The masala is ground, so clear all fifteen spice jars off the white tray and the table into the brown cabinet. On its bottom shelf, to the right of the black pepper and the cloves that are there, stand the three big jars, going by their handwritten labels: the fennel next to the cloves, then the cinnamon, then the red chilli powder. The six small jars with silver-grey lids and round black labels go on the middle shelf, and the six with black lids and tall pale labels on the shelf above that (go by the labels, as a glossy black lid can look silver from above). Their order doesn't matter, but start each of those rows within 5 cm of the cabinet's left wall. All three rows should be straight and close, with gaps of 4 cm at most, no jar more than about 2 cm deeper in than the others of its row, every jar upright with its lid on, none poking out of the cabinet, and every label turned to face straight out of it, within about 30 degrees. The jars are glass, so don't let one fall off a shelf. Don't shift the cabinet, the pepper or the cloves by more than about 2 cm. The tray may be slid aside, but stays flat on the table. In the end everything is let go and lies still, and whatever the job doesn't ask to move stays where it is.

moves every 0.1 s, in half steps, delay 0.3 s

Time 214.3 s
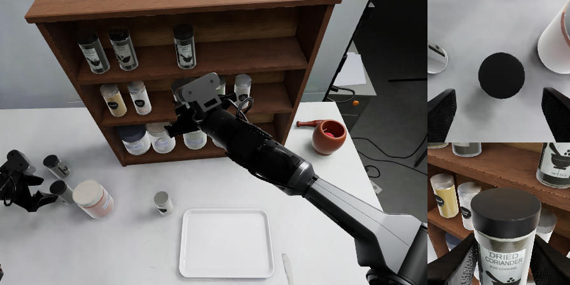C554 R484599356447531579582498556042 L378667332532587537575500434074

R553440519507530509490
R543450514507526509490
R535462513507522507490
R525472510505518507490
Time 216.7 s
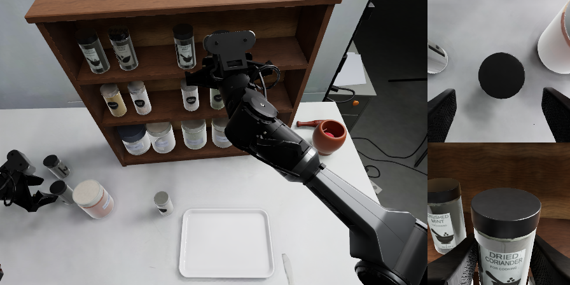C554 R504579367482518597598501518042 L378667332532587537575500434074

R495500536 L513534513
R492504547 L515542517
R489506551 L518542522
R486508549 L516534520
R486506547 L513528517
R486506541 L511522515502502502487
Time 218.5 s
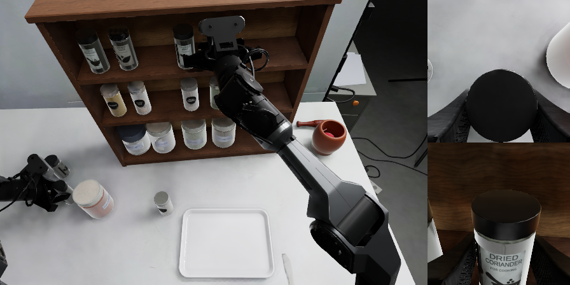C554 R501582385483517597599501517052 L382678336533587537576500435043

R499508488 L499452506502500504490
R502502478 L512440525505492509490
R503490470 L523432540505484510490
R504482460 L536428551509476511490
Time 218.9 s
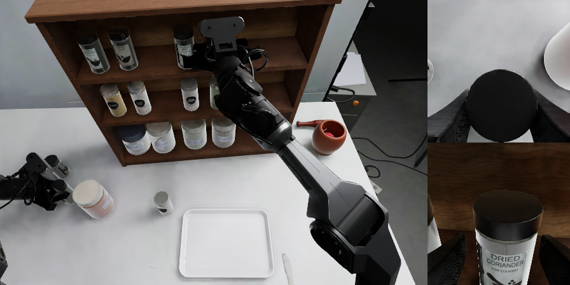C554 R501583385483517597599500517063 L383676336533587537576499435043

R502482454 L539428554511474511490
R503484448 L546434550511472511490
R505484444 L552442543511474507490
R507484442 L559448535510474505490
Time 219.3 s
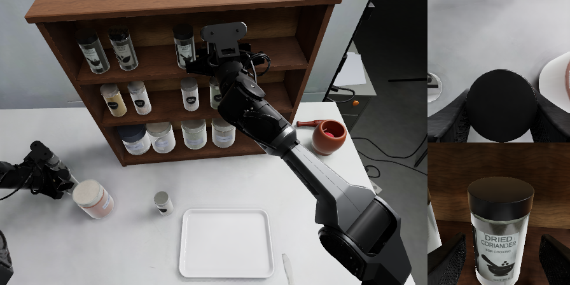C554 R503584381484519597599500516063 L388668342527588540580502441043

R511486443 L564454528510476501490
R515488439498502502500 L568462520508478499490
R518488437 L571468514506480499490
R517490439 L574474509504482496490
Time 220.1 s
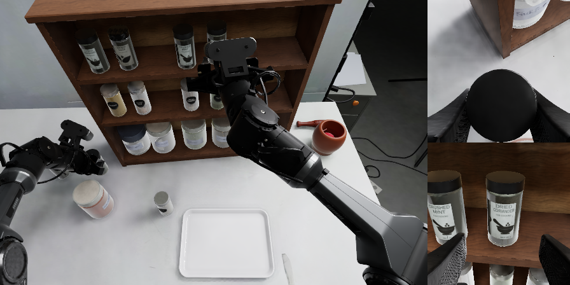C554 R504581365482518597598500518063 L411658351516586548591506459043

R507500493 L573496490496486498490
R507498493 L571502486494486499490
R507498493 L572506484492486499490
R505498494 L571510486490484501490
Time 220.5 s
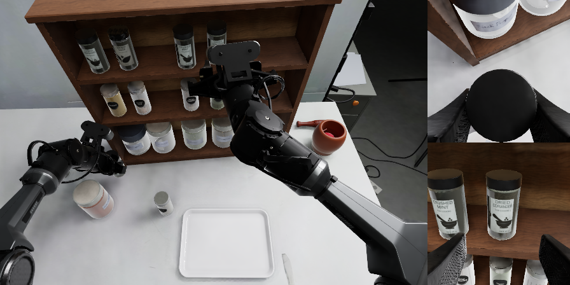C554 R505580362482518597598500518063 L427658349515587547594502467043

R502500496 L573514488488484503490
L572516498490484505490
L572510506493482507490
L573506517497482508490
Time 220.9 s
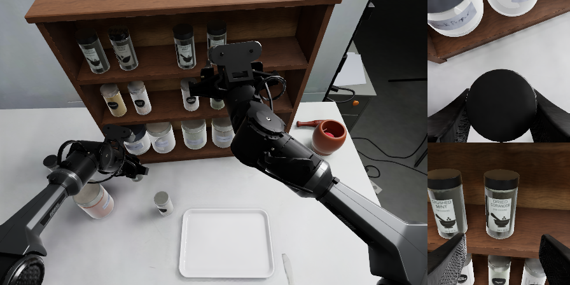C554 R506580361483518597598500517063 L441661347512590542596500473043

L572504521499482506490
L572502526503484506490
L572500528506484505490
L572500530510484503490
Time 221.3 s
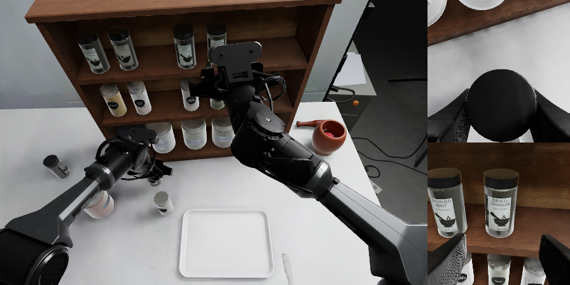C554 R506580361483519597599500517063 L454665346506593537598501480043

L572498530510486503490
L572498530512486501490
L574496529514486499490
L574496529514488497490
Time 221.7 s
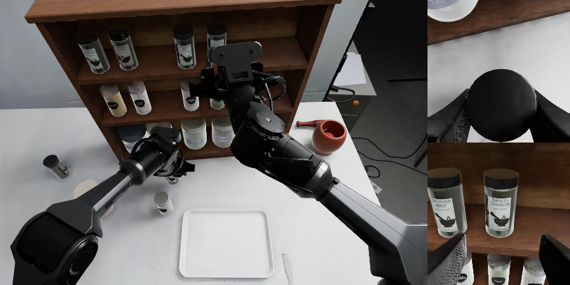C554 R506580361483519597599500517063 L468668350501592538599504487043

L574496529514488495490
L546492522512492497490
L540492520510492497490
L536492519510492497490
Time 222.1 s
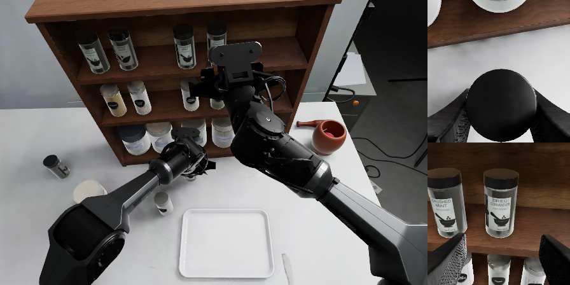C554 R506580361483519597599500517063 L480671353500591542600504493043

L538492519510494495490
L525490516510496497490
L515488515508496499490
L511488517508496499490
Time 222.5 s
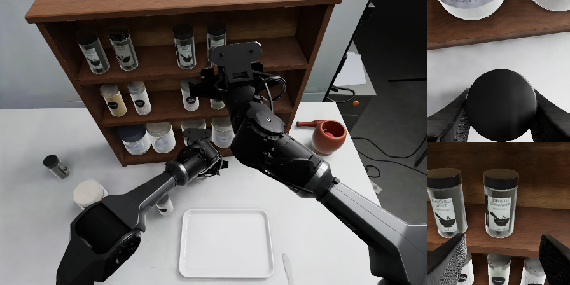C554 R506580361483519597599500517063 L490673355500589546600502497043

L507494517508498499490
L501498512508498499490
L499498514506498499490
L499502512506500499490
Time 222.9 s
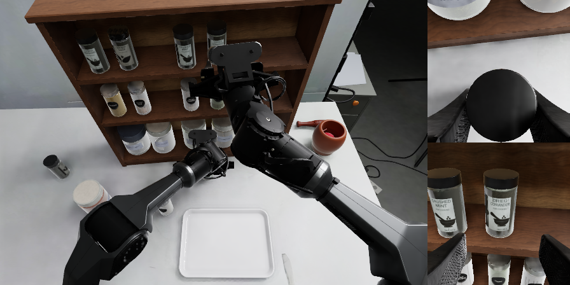C554 R506580361483519597599500517063 L493675355500588547600501498043

L499506510
L497508510
L497506510
L497500512
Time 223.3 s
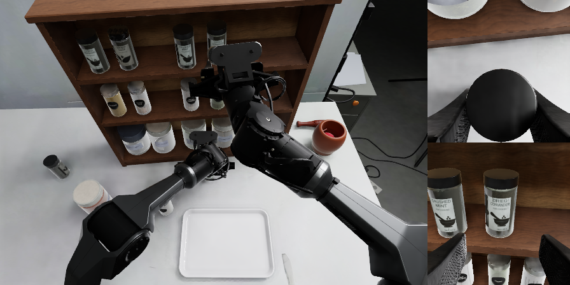C554 R506580361483519597599500517063 L493676356500588548600500498043

L497494512
L495494510
L495494510
L495494510
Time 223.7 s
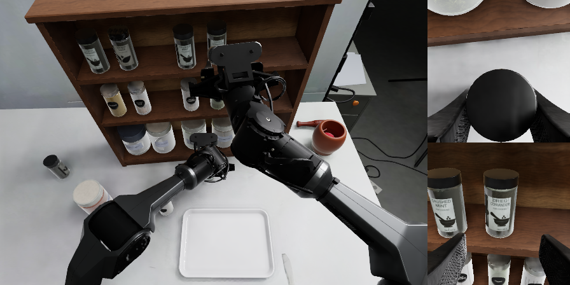C554 R506580361483519597599500517063 L493678356501588548600500498043

L495494510
L495494508
L495494506
L498494504
L498496504
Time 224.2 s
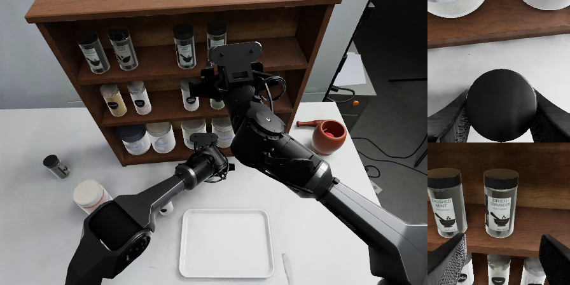C554 R506580361483519597599500517063 L493678356501587549600500498043

L498496502
L500496502
L500496500
L500496500
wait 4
R514494499498502498500 L500496500500498500533
R528490497496504498500 L500496500500500500533
R545482492494504497500 L500498502500500500527
R557478491492506497500 L500498500500500500507
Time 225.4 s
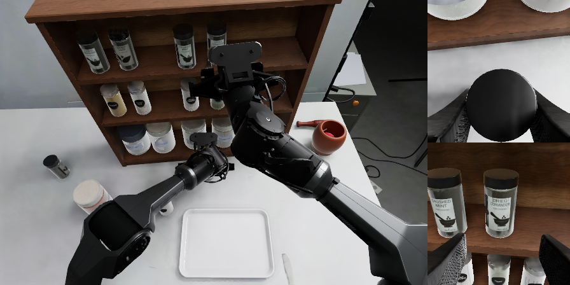C554 R506580361483519597599500517063 L493678357501587549600500498043

R567474490492508497500 L501486490
R571472488490508497500 L500472482
R571470486492508497500 L497454470
R573468486492508497500 L498444456
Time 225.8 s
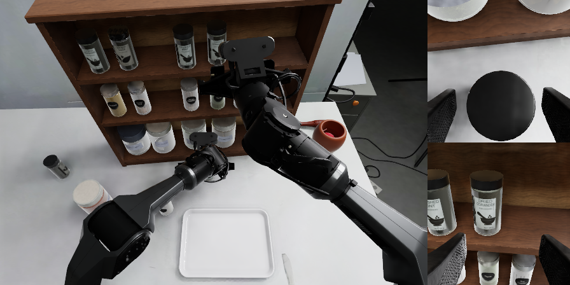C554 R512578359485522596599499515063 L493677357501587550600500498074

R571470486492508497500 L496458455494502499500
R571470486490508497500 L495472461492504495500
R567472488492506497500 L493494465491508485500
R565472488492504497500 L493508467490512477500
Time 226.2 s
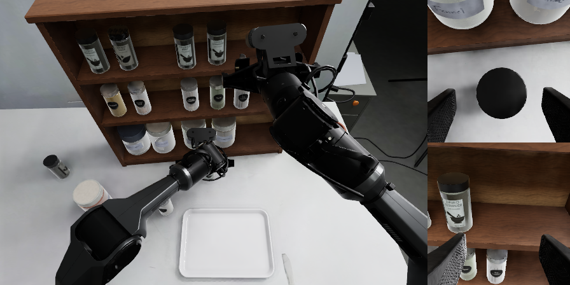C554 R524573357490527596599498511063 L493668354502585552600499499074

R555476489494502497500 L503516468495518467500
R547478488494502497500 L509518467497520462500
R527484492 L523516464504520458500
R512490497 L534514461510518455500
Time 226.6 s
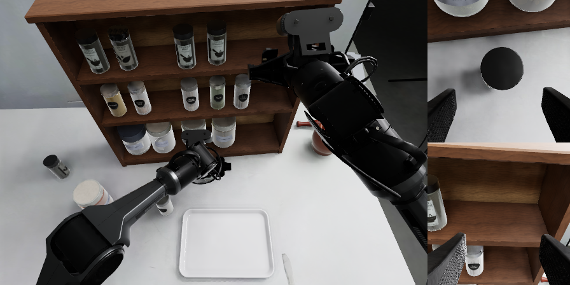C554 R535569355495531595600496507063 L492665348511587549599491494074

R504494500 L541512464518514455500
R502494502 L543508466524512456500
R502494502 L540506477531504463500
R502494500 L535506485539498471500
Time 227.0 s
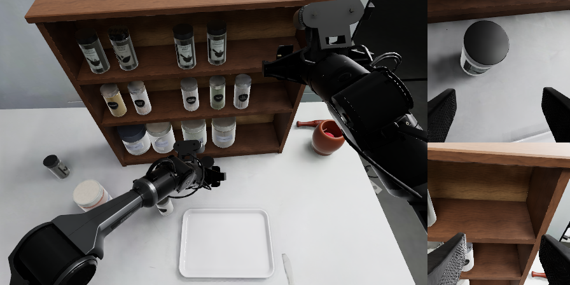C554 R540567353496533594600495506063 L494668342535580548594469483074

R500496502 L529506493540492481500
L520506498539488489500
L505510509538482501500
L497518512537478507500
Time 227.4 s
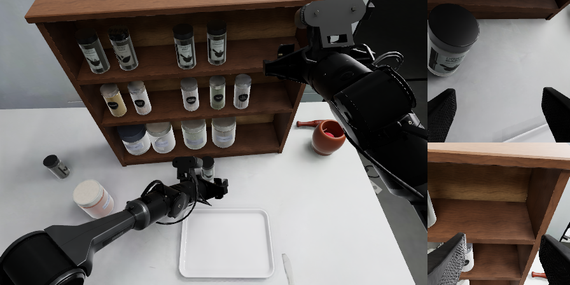C554 R540567353496533594600495506063 L500669338551563559585455474074

L489524513537476517500
L483526515536472521500
L475524514534470525500
L471522513534468529500
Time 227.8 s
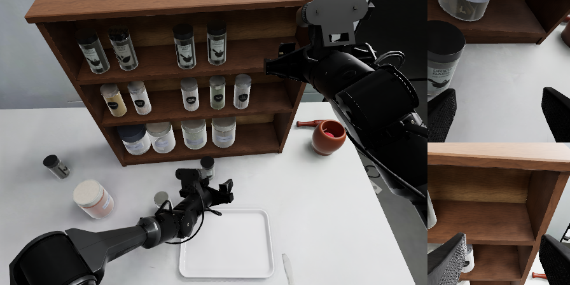C554 R540566353495533594600496506063 L503669339547546575587459471074

L469518513531468531500
L469512513531468531500
L471508511526470526500
L473506510522474524500
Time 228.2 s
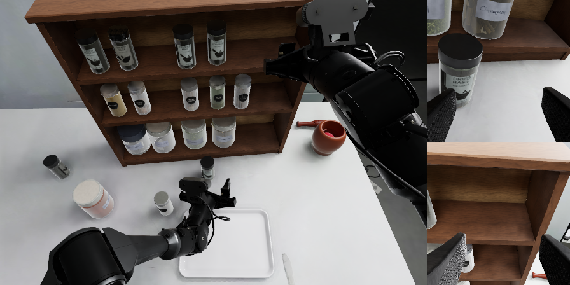C554 R540566353495533594600496506063 L500672341529535589595476478074

L477508508518476522500
L481510508513482517500
L485512511511484513500
L487512511509488511500
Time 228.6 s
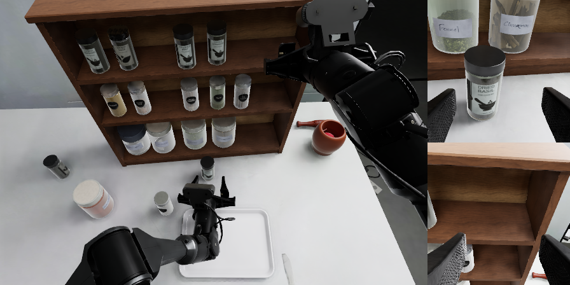C554 R540566353495533594600496506063 L496673344512524596599492490074

L491510507505490509500
L492510501501494506500
L494508499500496504500
L496508500
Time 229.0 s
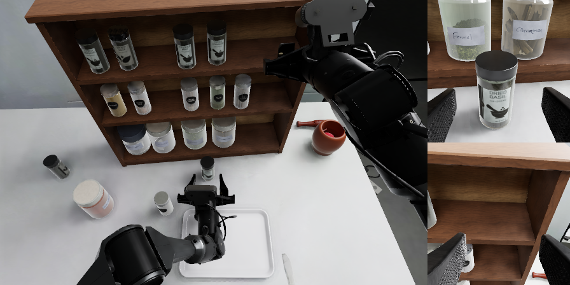C554 R540567353495533594600496506063 L494673345504518598600498497074

L496508500
L496508498
L496506498
L498504498
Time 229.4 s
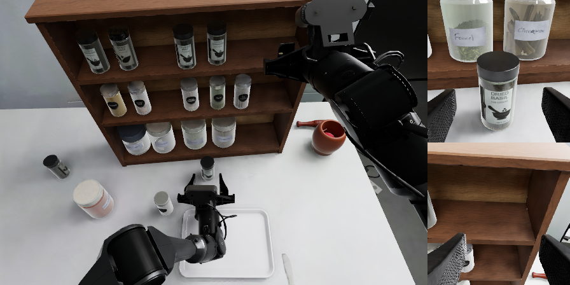C554 R540567353495533594600496506063 L493673346502518598600499498074

hold
hold
hold
hold
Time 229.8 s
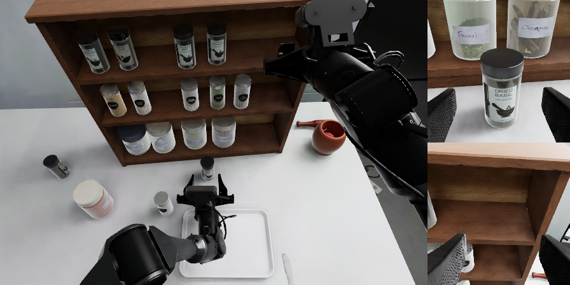C554 R540567353495533594600496506063 L493674346501518598600500499074

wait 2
L501508516
L501518532
L500524544
L500526548
L500522544
L502516540
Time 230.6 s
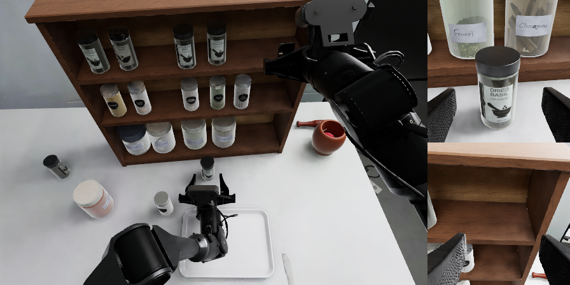C554 R540567353495533594600496506063 L494676348501518598600500499074

L503512534
L503510532
L502510526498504502487
L502508524498504502487
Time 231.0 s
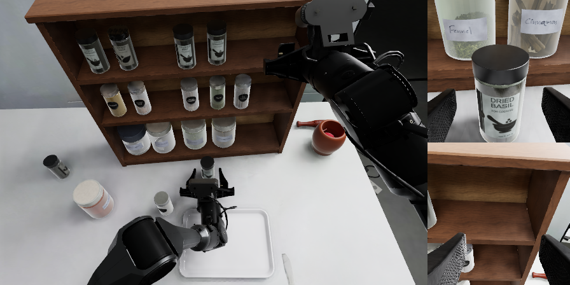C554 R540567353495533594600496506063 L493679354500517598600500500074

L501506516498502500488
L501504512498502500493
L501504508498502500491
L499506506498502500494
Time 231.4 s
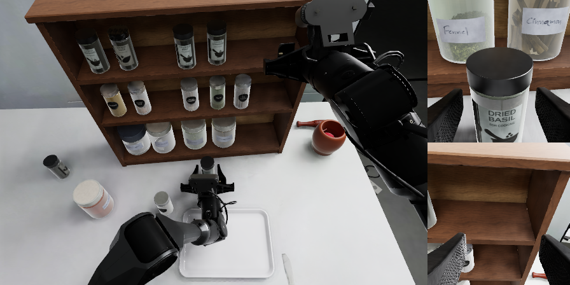C554 R540567353495533594600496506063 L493680358500517598600500500061

L499504506498502500460
L499504506498502500460
L499502506498502500460
L502502504500502500460
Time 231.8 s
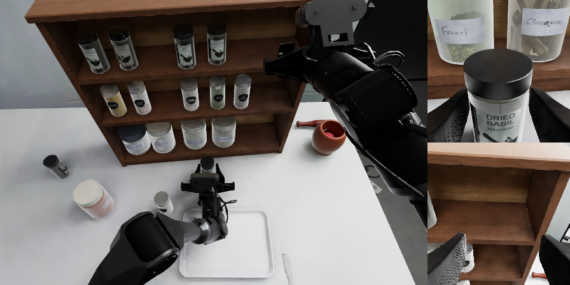C554 R540567353495533594600496506063 L494680358500517598600500500047

L500486502500502500460
L500470500
L500448500498504500490
L498426500500508498490
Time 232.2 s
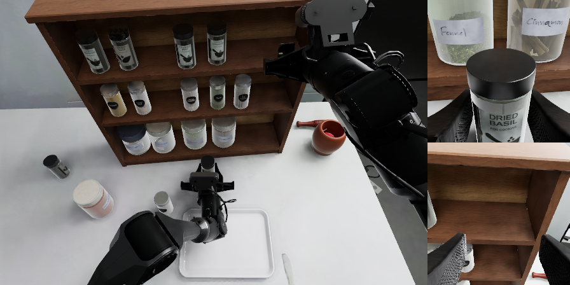C554 R540567353495533594600496506063 L494680359501518598600500499043

L490416503500516496490
L486414505500524496490
L483408507501532492490
L485402507501538488490
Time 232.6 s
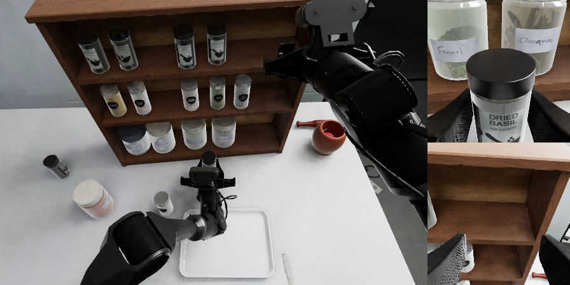C554 R540567353495533594600496506063 L495673360505519598600499495043

L482388502499542486490
L478376498499542484490
L477368490499540488490
L473368486499536490490
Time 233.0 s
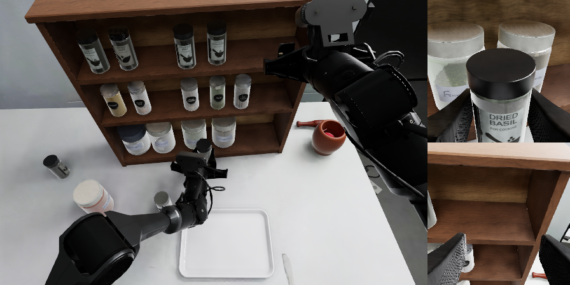C554 R540567353495533594600496506063 L492660361520519596598496481043

L472370481496528498490
L468368481496522502490
L463362485497510508490
L457360486497500512490
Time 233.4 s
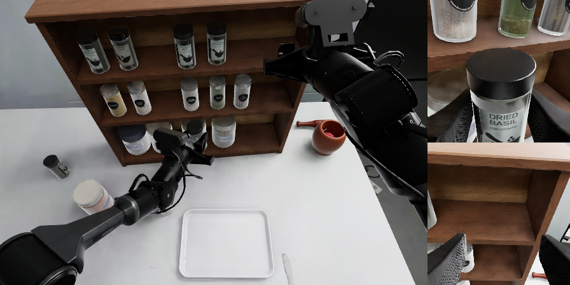C554 R540567353495533594600496506063 L487638361544518588590488458043

L457374488497492514490
L463404493499488510490
L454404496499478510490
L448394499501468510490
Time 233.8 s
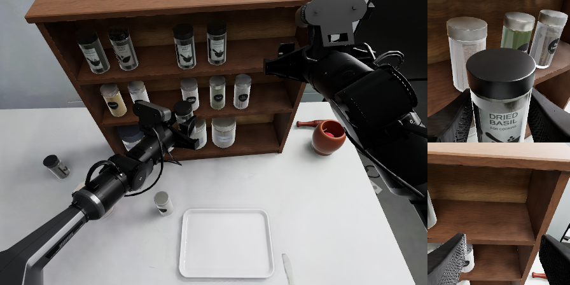C554 R540567353495533594600496506063 L482617360548524584587491452043

L440378501505460509490
L450376498510456505490
L456384496512454501490
L470406501512458497490
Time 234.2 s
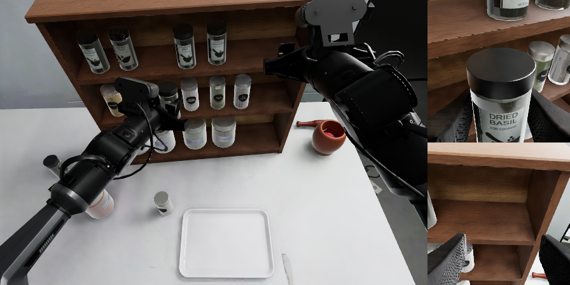C554 R540567353495533594600496506063 L473603361534529589594498465043

L479428506512462495490
L491454509510472495490
L499470510508482497490
L503482510506490497490
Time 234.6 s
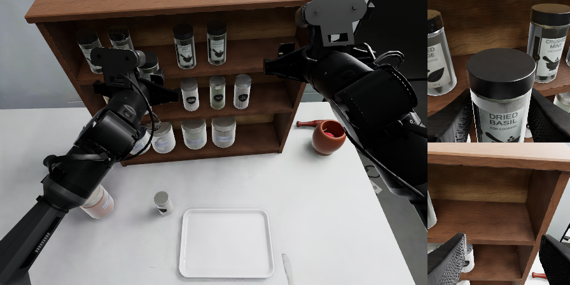C554 R540567353495533594600496506063 L466584362511523597599502489043

L505486512504494498490
L505488509
L506490503
L504490498
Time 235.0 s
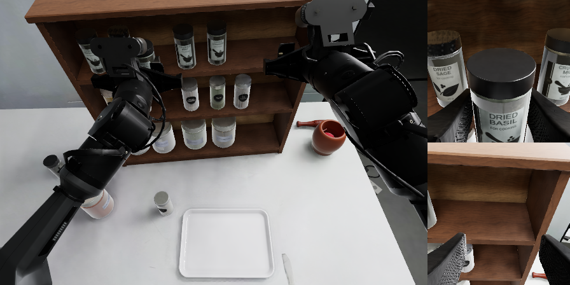C554 R540567353495533594600496506063 L465580364500520598600502500043

L504490496
L504490496
L504492496
L504494496
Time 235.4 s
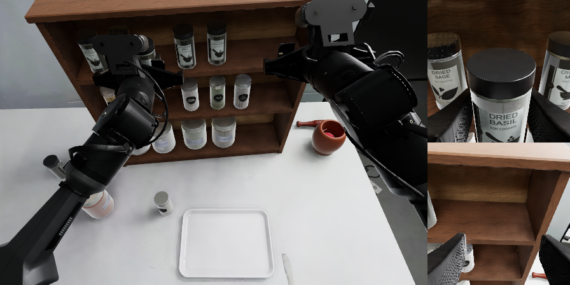C554 R540567353495533594600496506063 L465580365499519598600501501043

L504494498
L502496498
hold
hold
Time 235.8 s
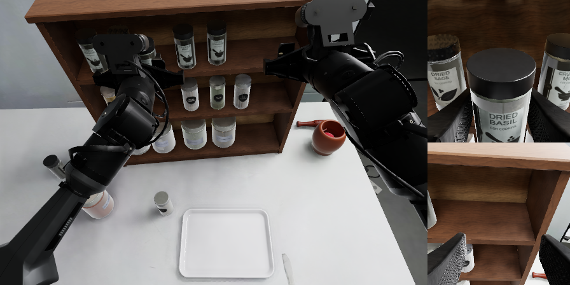C554 R540567353495533594600496506063 L466579365499519598600501501043

hold
R488510501498494502511 L500500518
R474522502496488502511 L501498536
R456538500494480501506 L502500548
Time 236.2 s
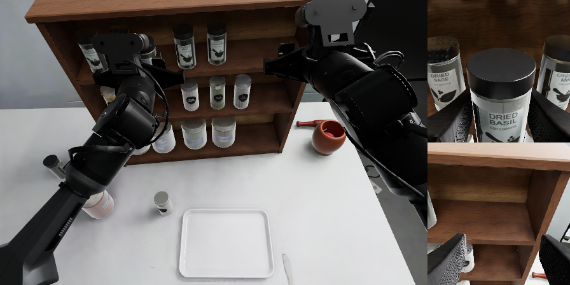C554 R540567353495533594600496506063 L466579365499519598600501501043

R446552499492474499500 L499506554
R440558497490470501500 L499508554
R441556491491470505500 L499508554
R441554485493470507500 L500508550
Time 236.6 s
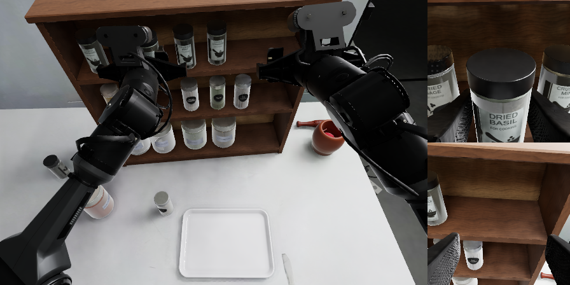C554 R535570354489535593599497513073 L467578370499518598600501501043

R441554481493470509500 L498510546500502500490
R442554479493472509500 L497512534
R444554477493474511500 L498514526
R446554475493474513500 L500514518
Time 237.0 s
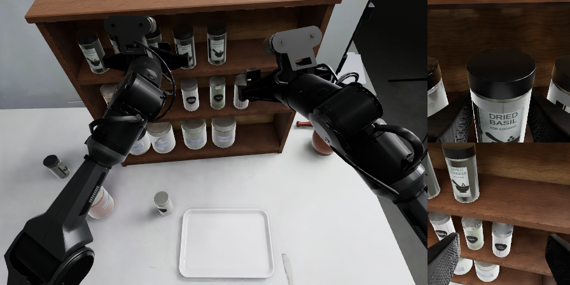C554 R525581354473540587596501530074 L467579378499518598600501501043

R446554473495476516500 L501512514
R446554471495478516500 L501510510
R449554469496480518500 L499512510
R449556467496480518500 L497510508500502500517
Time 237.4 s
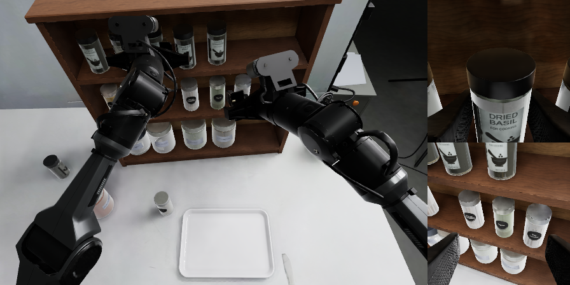C554 R515592351458543580590508543074 L467581382499518598600501501043

R449554465496482518500 L497508508500502500517
R449554465496484518500 L495508506500502500514
R449554465499488516500 L495508506
R451556467499490514500 L496506496
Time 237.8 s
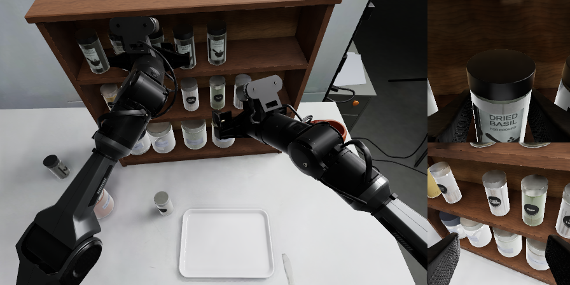C554 R507603348447542574584518551074 L468582382500518598600501500051

R451560467499492514500 L497500486
R450566471499494512500 L498496476
R448570471497496510500 L499492470
R448570471499498506500 L502490460
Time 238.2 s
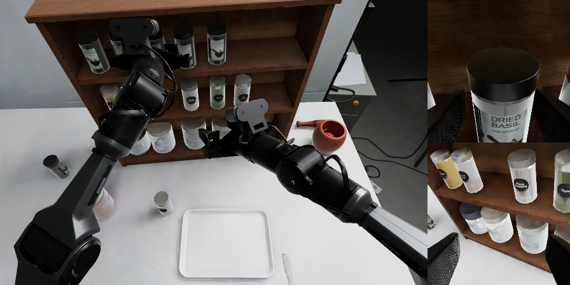C554 R499612343438537569579525556074 L467583383500518598600501500058

R450568471500500504500 L506490450
R452568474502504502500 L507490444
R452568476502506502500 L505490440
R452568476504508498500 L505494448
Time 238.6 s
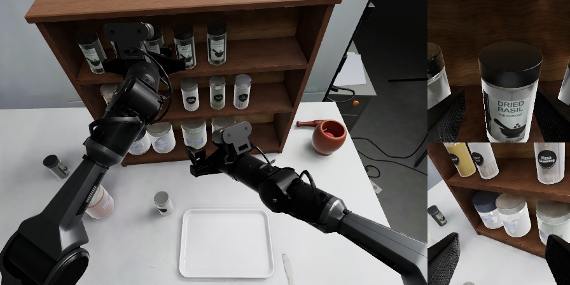C554 R491622338434534567576530558074 L466582378499518598600501501058

R452568476504508496500 L502498458498498500500
R454568474507512495500 L493506469494496501500
R456568474507514493500 L486514477492496501500
R456568472509516491500 L466530477488492501500
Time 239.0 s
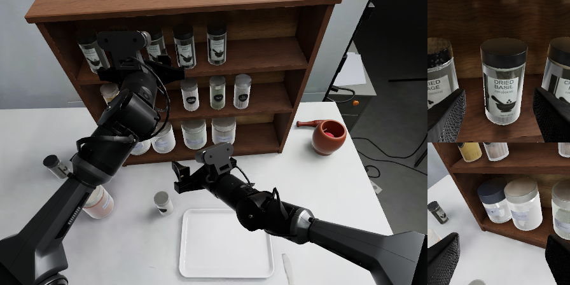C554 R482633335436532570577531556074 L466580369501517599600500499058

R456564472509516491500 L450544475484488501500
R458558470511518491500 L436556476480486500516
R461558468511520489500 L430562480478484498516
R467560465511522487500 L430564480478484498509
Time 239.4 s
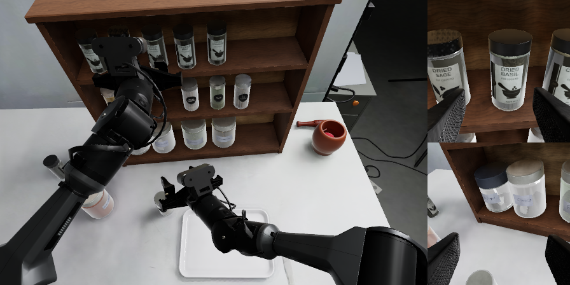C554 R475643331442533575581526552074 L465581366499519598600501501058

R471562461511522487500 L430564480478484498500
R478564458511524485500 L432564480478484496500
R482564456509524485500 L432564480476482496500
R490564457509524485500 L434564478476482496500
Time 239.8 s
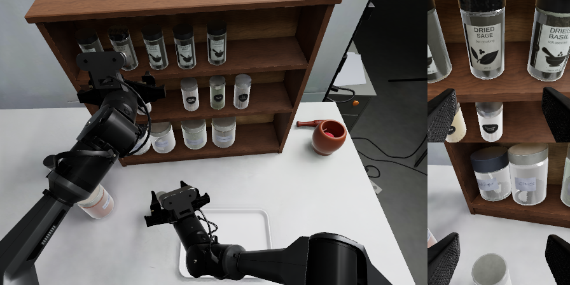C554 R467656325454531583589517543074 L453591362491529595600502509074

R494564459507522485500 L434566478476484498500
R497554468505520488500 L434566478478484498500
R500544476505516490500 L434566478478484496500
R501528486503510494500 L434566478476482496500
